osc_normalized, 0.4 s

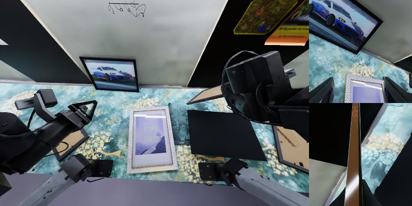R 278 -280 263, 68 -38 -63, -72 -49 -48, 11. L 207 243 258, 89 -19 -42, 7 -84 54, 64. Camera 64 1 553, 48 2 -88, 2 -100 -1

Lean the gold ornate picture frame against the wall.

[-0.070, 0.249, -0.038, 0.200, -0.162, 0.139, 1.00, -0.013, -0.159, -0.023, -0.271, -0.048, 0.025, -0.32]
